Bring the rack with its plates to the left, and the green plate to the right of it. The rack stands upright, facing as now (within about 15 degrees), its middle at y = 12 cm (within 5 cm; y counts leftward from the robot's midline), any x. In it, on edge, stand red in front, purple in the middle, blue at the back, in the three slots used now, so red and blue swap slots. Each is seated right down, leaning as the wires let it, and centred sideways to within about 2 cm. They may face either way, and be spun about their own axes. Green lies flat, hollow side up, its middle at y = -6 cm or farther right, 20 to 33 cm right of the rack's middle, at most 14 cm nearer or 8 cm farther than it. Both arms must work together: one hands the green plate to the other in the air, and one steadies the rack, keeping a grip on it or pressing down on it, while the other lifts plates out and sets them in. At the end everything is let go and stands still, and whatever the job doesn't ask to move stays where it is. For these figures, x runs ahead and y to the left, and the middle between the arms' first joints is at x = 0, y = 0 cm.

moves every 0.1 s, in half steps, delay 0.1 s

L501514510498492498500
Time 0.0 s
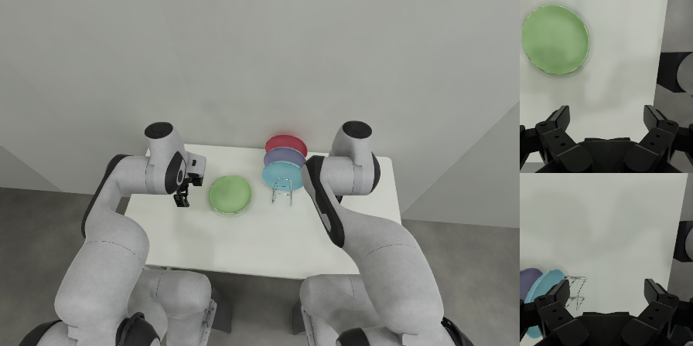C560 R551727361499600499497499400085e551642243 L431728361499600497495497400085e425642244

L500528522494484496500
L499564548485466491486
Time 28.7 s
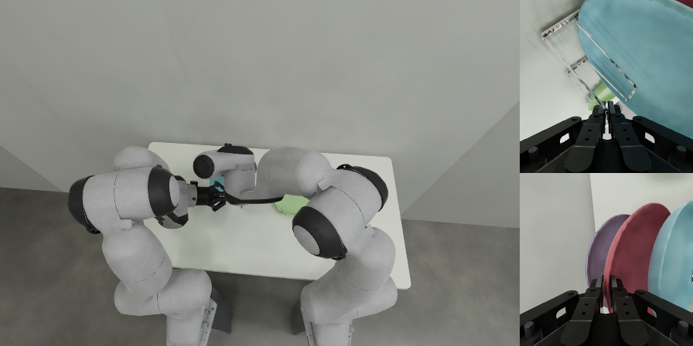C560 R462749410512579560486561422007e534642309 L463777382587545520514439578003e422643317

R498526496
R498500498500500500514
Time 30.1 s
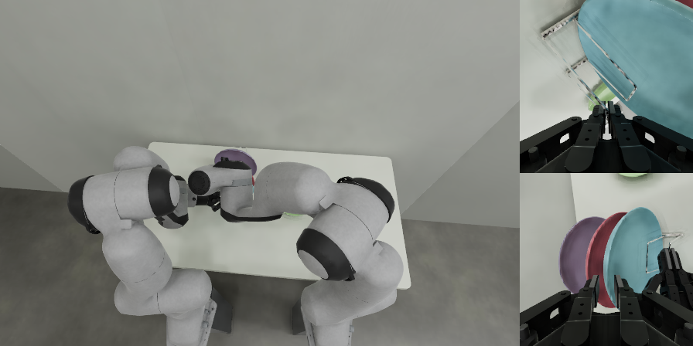C560 R460748393510581557485558420019e535638298 L463777382587545520514439578003e422643317

hold
hold
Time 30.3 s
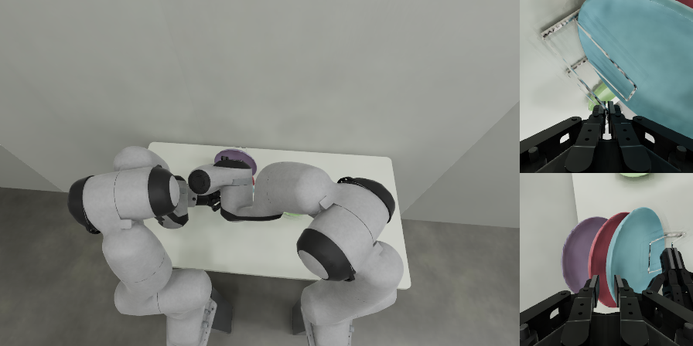C560 R460747394510581557485558420019e535638298 L463777382587545520514439578003e422643317

hold
R503516508500498498500
R505532516500494498500
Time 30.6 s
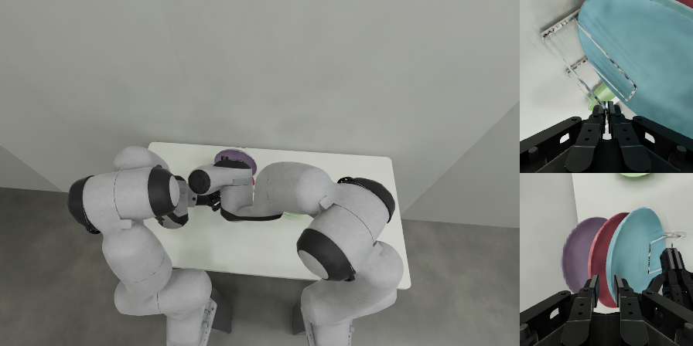C560 R460748394510581557485558420019e535638299 L463777382587545520514439578003e422643317

R506540526
R504536530
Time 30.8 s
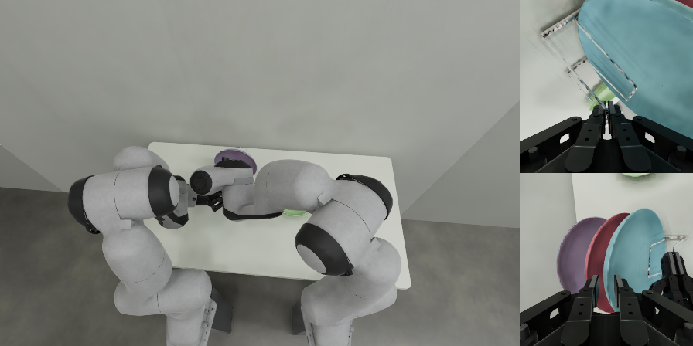C560 R461752396510581557487558420019e535639302 L463777382587545520514439578003e422643317

R502522522
R499518514
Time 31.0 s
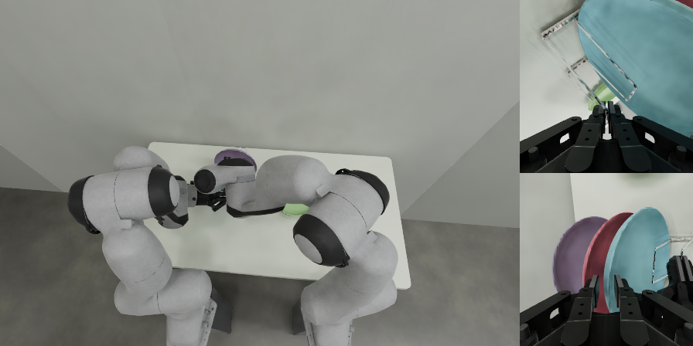C560 R461755398510581557487558420019e534641305 L463777382587545520514439578003e422643317

R498508506502500502481
R498502504502500502481
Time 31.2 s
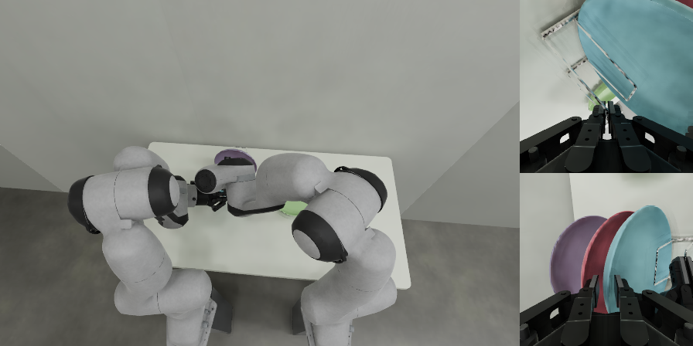C560 R462757399510581557487558420017e534641307 L463777382587545520514439578003e422643317

R498500502500500500485
R500500502500500500492
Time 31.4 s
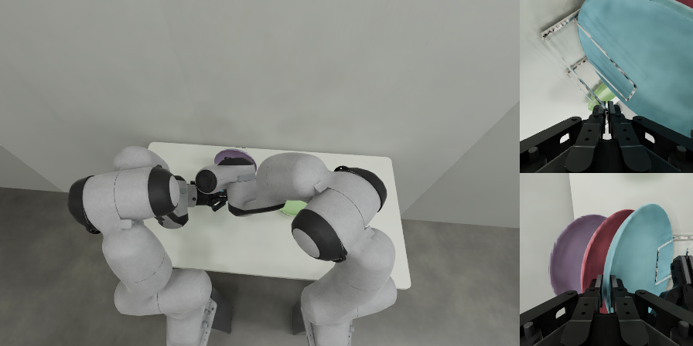C560 R461757400509581558487558420008e534642307 L463777382587545520514439578003e422643317

R500470504502500500492
R501440508506500500492
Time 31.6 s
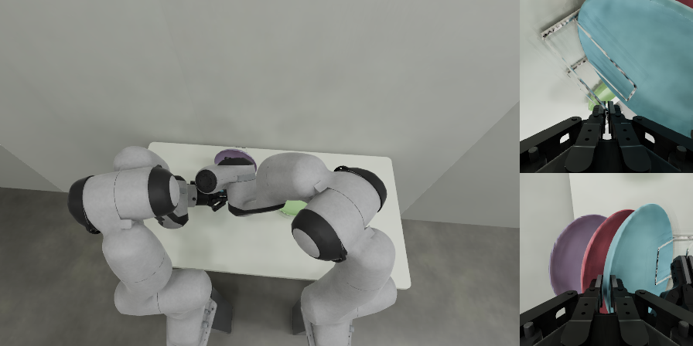C560 R461757400509581557487558420008e534641307 L463777382587545520514439578003e422643317

R501404512510500499492
R503400512508500497492
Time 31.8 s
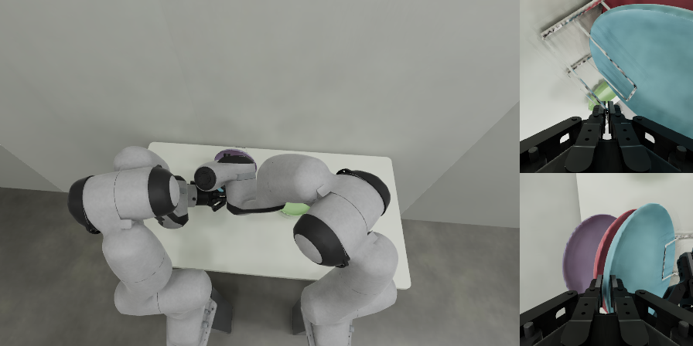C560 R461749401509580560487560421008e535640303 L463777382587545520514439578003e422643317

R507402514506502498492
R505400518506502498492
